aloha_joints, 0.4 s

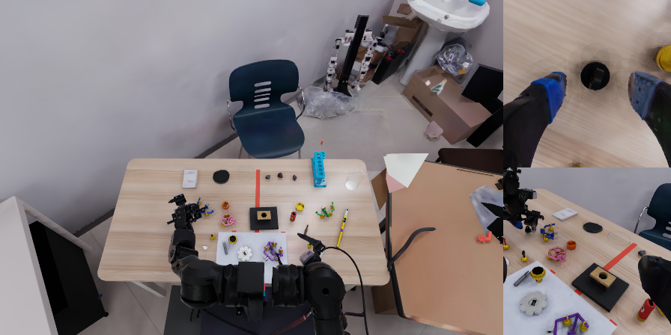R joints -61 9 19 130 -5 42 28, 161 -92 284, 76 64 -8, 64 -76 9, 91. L joints -34 -26 19 31 -42 10 43, 360 318 25, 31 14 -94, 43 -90 0, 46. Camera -139 9 1249, 53 2 -85, 1 -100 -2
[-0.599, -0.458, 0.329, 0.543, -0.728, 0.183, 0.752, 0.51, -1.062, 0.157, 0.328, 2.276, -0.096, 0.738, 0.497, 1.00]

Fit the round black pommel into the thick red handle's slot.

[-0.616, -0.451, 0.333, 0.504, -0.725, 0.170, 0.742, 0.00, -1.056, 0.161, 0.329, 2.264, -0.097, 0.738, 0.503, 1.00]
